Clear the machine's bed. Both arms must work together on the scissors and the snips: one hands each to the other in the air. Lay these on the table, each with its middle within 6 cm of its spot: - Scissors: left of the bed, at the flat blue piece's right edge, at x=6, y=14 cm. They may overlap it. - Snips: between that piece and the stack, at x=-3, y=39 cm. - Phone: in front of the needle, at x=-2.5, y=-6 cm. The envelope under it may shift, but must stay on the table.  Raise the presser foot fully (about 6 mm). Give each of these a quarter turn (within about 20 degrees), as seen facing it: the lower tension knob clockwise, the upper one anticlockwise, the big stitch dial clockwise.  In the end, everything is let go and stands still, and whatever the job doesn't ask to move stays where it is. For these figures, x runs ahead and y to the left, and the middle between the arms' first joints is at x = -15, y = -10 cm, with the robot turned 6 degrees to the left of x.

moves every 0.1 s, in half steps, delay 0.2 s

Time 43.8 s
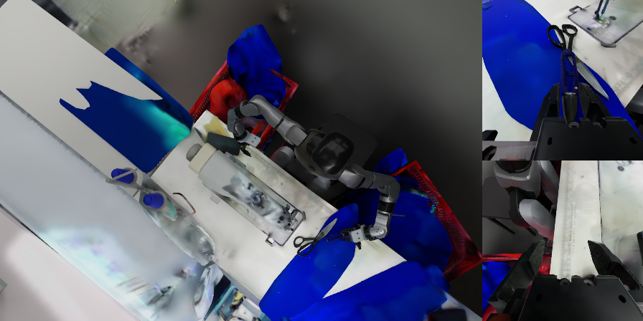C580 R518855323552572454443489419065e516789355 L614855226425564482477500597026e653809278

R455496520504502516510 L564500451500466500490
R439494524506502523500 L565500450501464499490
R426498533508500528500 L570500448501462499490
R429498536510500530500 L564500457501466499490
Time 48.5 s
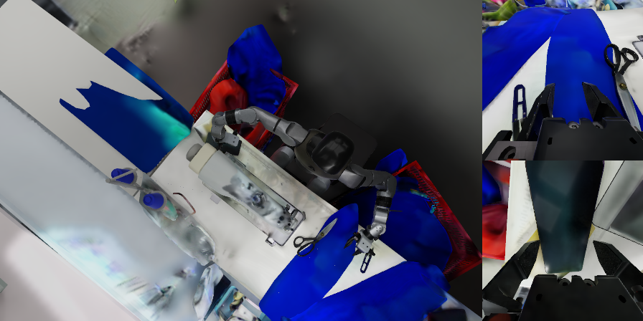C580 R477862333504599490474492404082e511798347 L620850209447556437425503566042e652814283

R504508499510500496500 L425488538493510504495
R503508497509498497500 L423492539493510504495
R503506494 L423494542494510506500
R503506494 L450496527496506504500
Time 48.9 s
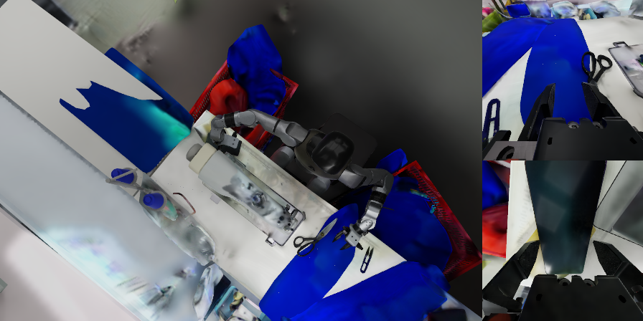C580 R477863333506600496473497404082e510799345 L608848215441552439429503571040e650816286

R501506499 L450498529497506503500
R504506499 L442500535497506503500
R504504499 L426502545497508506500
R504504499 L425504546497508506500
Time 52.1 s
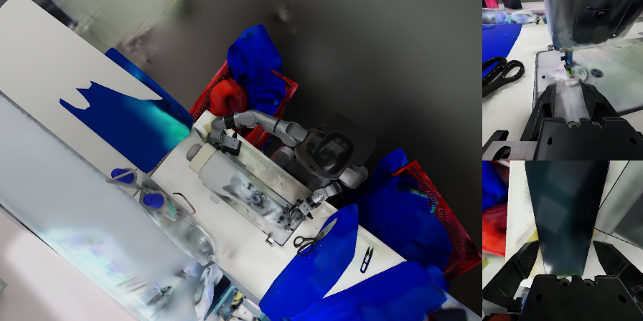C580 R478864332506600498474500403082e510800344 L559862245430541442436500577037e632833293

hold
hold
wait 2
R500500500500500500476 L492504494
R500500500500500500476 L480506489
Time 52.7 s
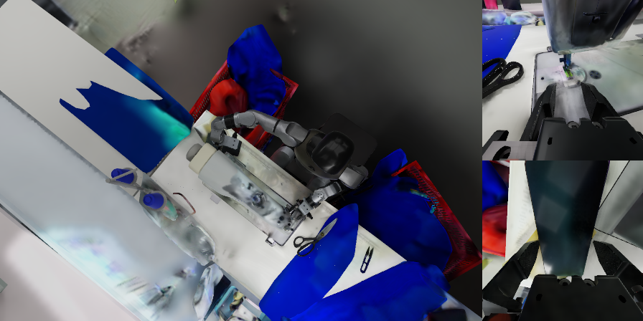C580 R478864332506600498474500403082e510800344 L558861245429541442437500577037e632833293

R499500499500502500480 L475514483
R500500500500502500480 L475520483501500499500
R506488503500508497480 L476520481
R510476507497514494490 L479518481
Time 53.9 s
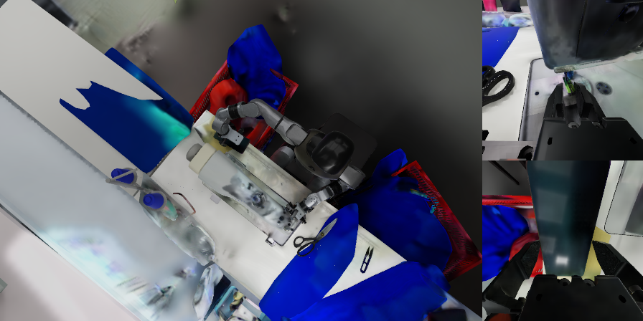C580 R490857339524596490446505416079e514791353 L551864239429539441436500577016e624837288

R557492455476504479490 L497498503
R547496468483502483490 L497494503
R551502466486500483490 L497490503
R562506464486498480490 L497488503
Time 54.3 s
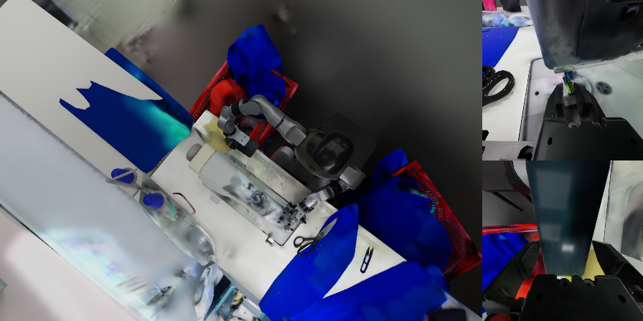C580 R501856333536590475440502420079e516786355 L551864239430539441436501577016e624837288

R568510455486498480490 L497486503
R574512452487498482490 L497486503
R574514452490496482490 L497486503
R574514455492496483490e508524514 L497488503
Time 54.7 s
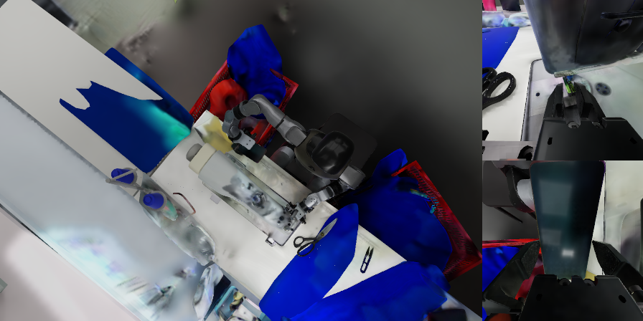C580 R511857325545583467440501420079e516787355 L551863239430540441436501577016e624837288

R571516452492496486490e508530514 L497492503
R565512447492496489490 L497492503
R565510444494496491490 L497492503
R568512447496500493490 L497492503
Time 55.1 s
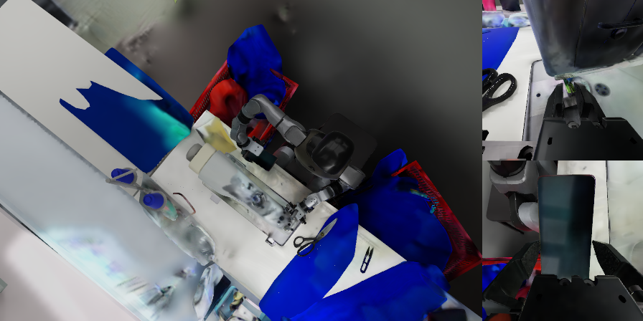C580 R522859318552577464441502419079e517790357 L551862239430541441436501577016e624837288

R571512450499500493490 L497492503
R570512448499500493490 L497492503
R570510448 L497492503
R572510451 L497492503
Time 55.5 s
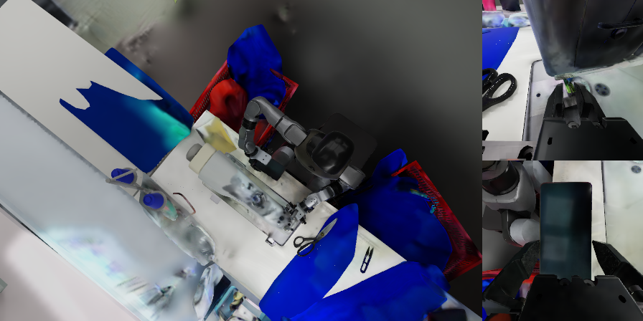C580 R533861306555574461441501419079e517796356 L551862239430541441436501577016e624837288

R572508451500500497490 L497492503
R571506450e511566480 L497492503
R572504448500502497490e513572473 L497492503
R567502451499500496490 L497492503
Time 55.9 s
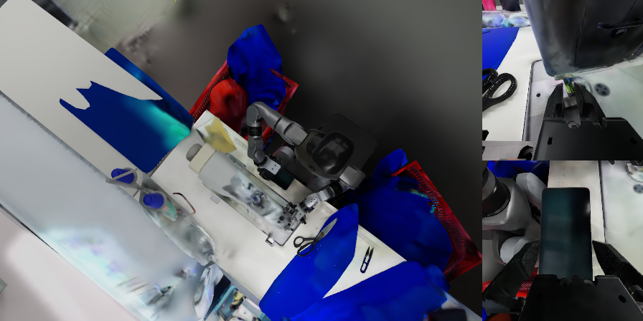C580 R543863297556573460441501420079e517804354 L551862239430541441436501577016e624837288

R555500462 L497492503
R548500469499496496490 L497492503
R543498475497496494490 L497492503
R535496479497496494490 L497492503
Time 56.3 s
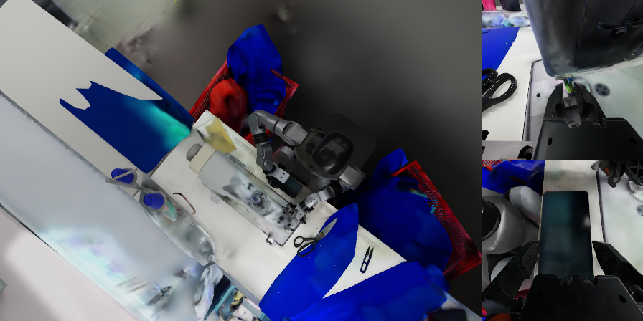C580 R553864288556572458439501421079e519815349 L551862239430541441436501577016e624837288

R530496485496498496490 L497492503
R526496486496496496490 L497492503
R523496489494496494490 L497492503
R521496490496496493490 L497492503
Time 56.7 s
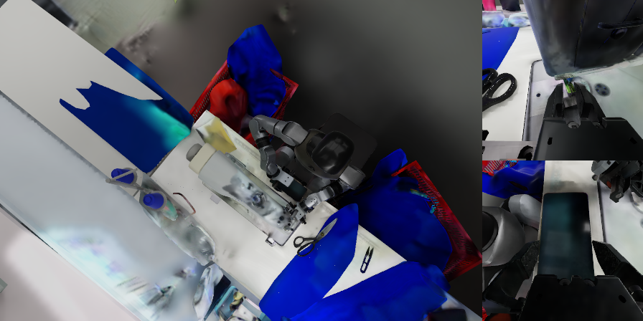C580 R558865283557570458440502420079e520820345 L551862239430541441436501577016e624837288

R521496493497496494490 L497492503
R523496492497496494490 L497492503
R521496493497496494490 L497492503
R518496493 L497492503
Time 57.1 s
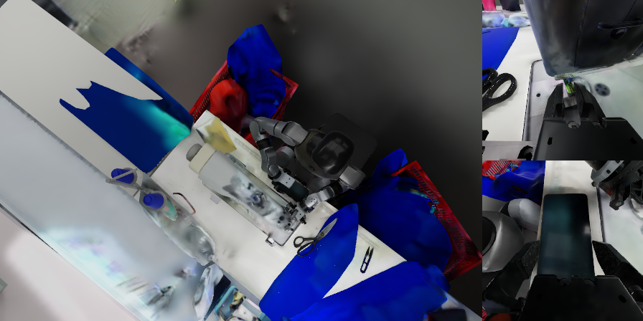C580 R560865281559568457440502420079e521822343 L551862239430541441436501577016e624837288

R514496497 L497492503
R511496500 L497492503
R510496501499498499514 L497492503
R510496501 L497492503
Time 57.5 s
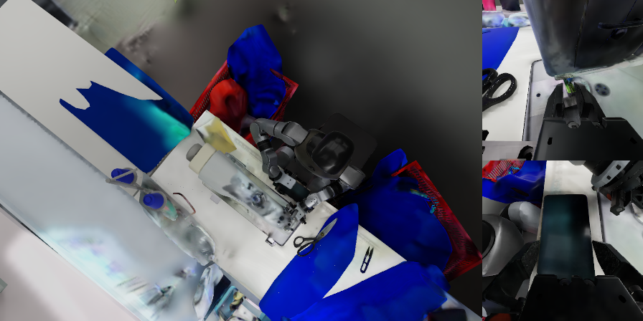C580 R562865280560567457441502419079e521823342 L551862239430541441436501577016e624837288

R510496501 L497492503
R508494500 L497492503
R507494499 L497492503
R506496500 L497492503
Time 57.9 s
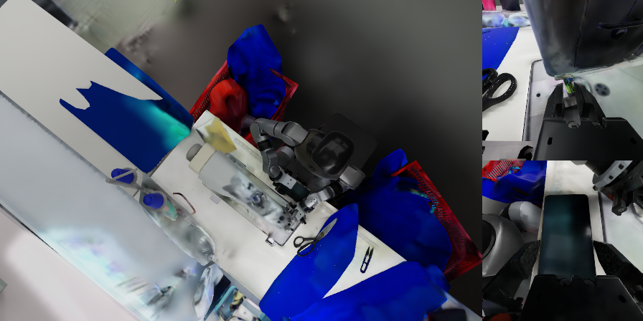C580 R562865280560567457441502419082e521823342 L551862239430541441436501577016e624837288

R504498501 L497492503
L497492503
L497492503
L497492503
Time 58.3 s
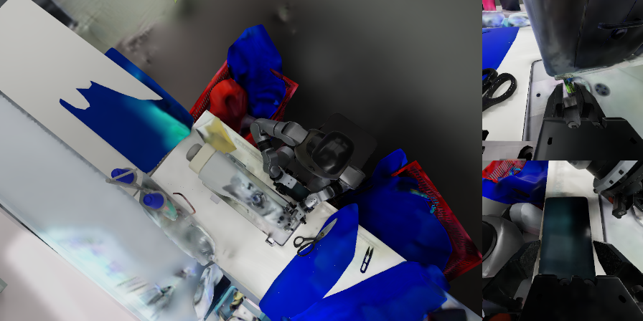C580 R563864280561567457441502419082e522823342 L551862239430541441436501577016e624837288

L497492503
L497492503
L497492503
L497492503
R499480499497498500500 L497492503499502504520
R496458499494496500500 L497492503499502504520
R487450496483486503492 L499494501500500503515
R476454490472478505492 L506504494
R472462489465472510488 L521504510
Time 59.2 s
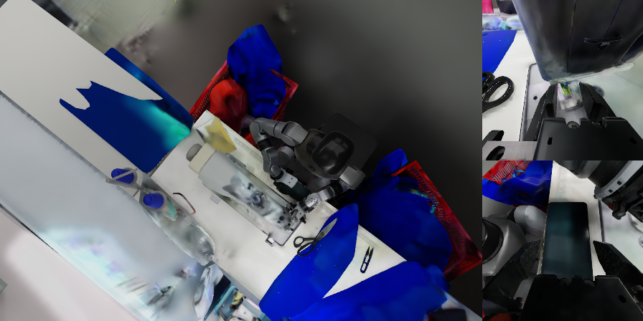C580 R563861281562566458444500417081e521821342 L550861240427539443438499578033e625837288

R469466486463470514492 L538504524
R472468483463470517489 L554484526497502500500
R472470483465472518492 L561464519493504504500
R479480487476482513495 L544466510494504506500
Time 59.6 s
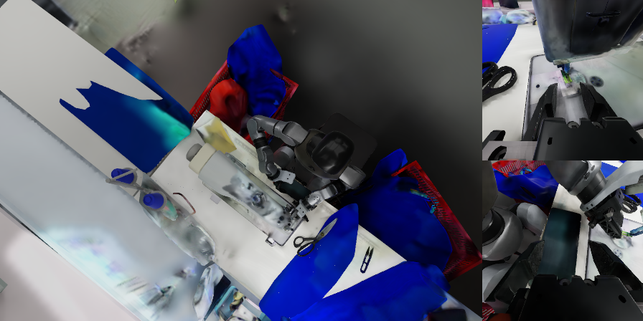C580 R560854280567561457459482411066e518817344 L555862243429542443437499578034e629835290

R479482487476482515492 L538462493494504506500
R476480487473480521493 L538460485496506504500
R473478484467476527490 L555460482496508501500
R475478483467474527493 L561462482497508503500
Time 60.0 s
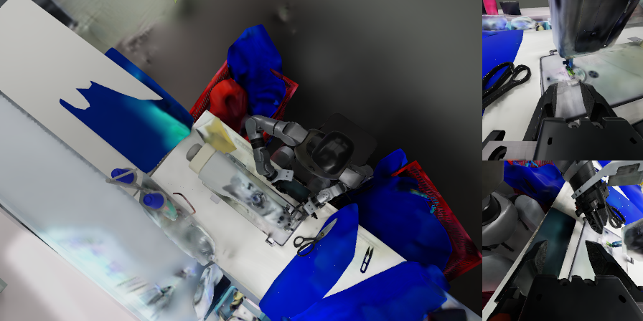C580 R558851279569559457471468410057e516815343 L562858245427539444440500580034e636830293

R477480483470478527489 L569466485497508503500
R479482484474482525493 L576470486499508501500
R480486486477486522500 L575470485496508501500
R483482483477486522500 L578472479496508501500
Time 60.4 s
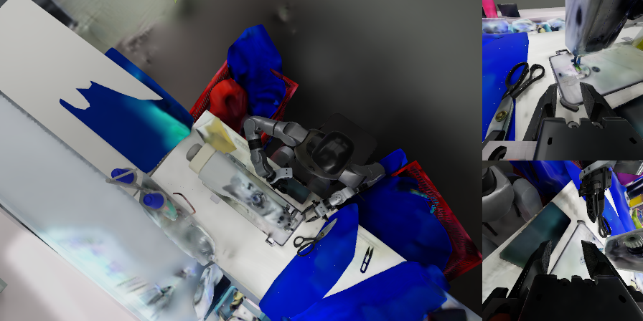C580 R555847277566561457494448415043e514813341 L574852244423540450445500584034e646821294

R483484483479486524500 L582480478499506499500
R483484483479488524500e499500493 L581482476497506497500
R485482482476486527495e499502493 L572482471499504496500
R483478477472484531495 L568482464499502496500
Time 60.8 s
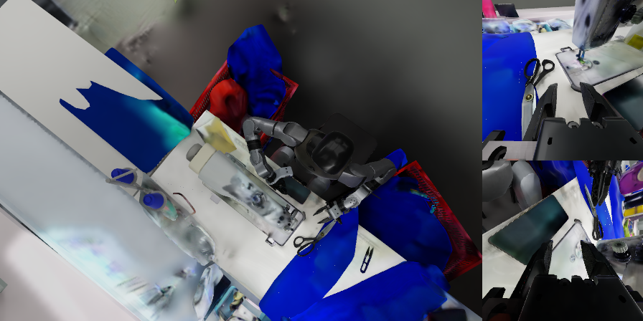C580 R553846275563564456509438422041e513812340 L587849243420540455451498587034e652811296

R485478476470484535500 L547486468
R486476474469484537500 L528492478
R490474473470486538500 L516496487
R490472470469488539500 L514498489499498496500
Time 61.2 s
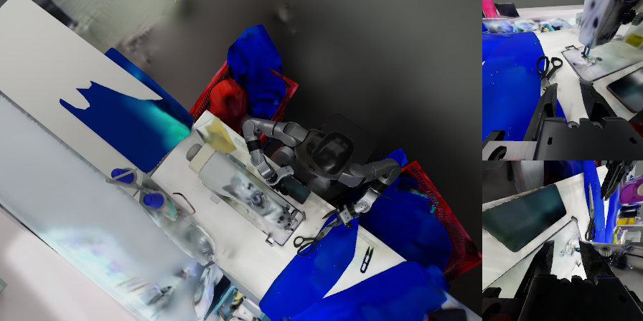C580 R552843273556568453528431434037e512812338 L595847240419541458453498588034e654806296

R492472469469490539500 L513500490499496496500
R490472467471492539500 L514500492497496494500
R496470467473494538500 L511502494
R497472469477496534500 L507502496
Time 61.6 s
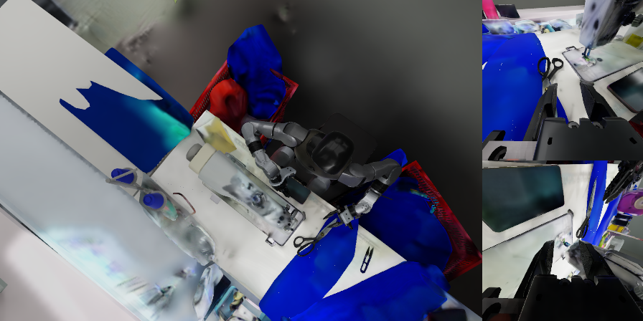C580 R552839269546571446550429450037e511812335 L596846239419541458453498588034e654806295

R495478475480498528500 L504500496
R493482479486500523500e504514476
R494484480489502517500e507516479
R494482480489504514500
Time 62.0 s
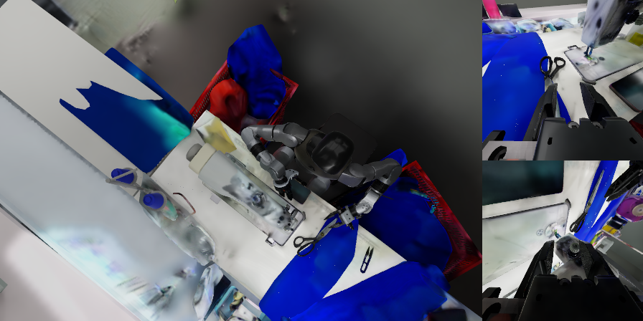C580 R553835265535571439565435462037e511813330 L597846239420541457452499588034e654805296

R490482482489504514500
R492484483490502513500
R494486483491502511500
R496486484491502511500
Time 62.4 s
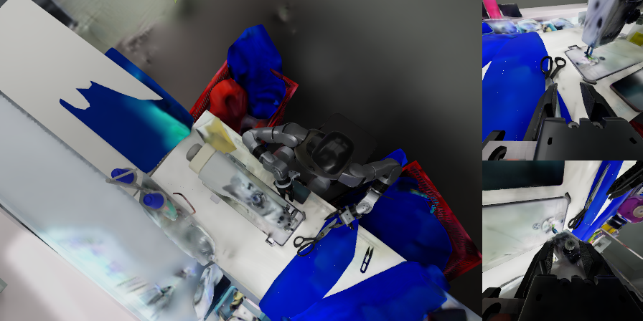C580 R554833264531570436570438465037e512815327 L597846239420542456452500588034e654805296

R496490487493502507500
R493492490496504504500e504506496
R493494493
R492494491
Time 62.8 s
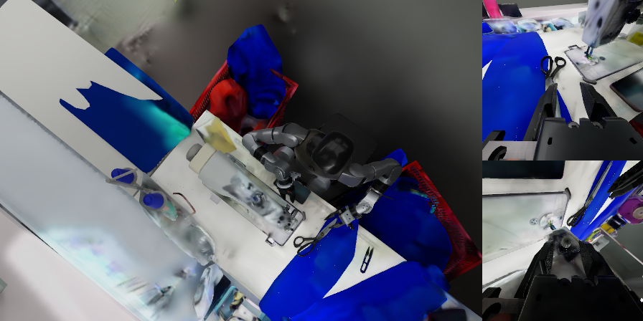C580 R554832262527570434574441468037e513816325 L597846239420542456452500588034e654805296

R490494493
R490494493
R492496494
R493498496
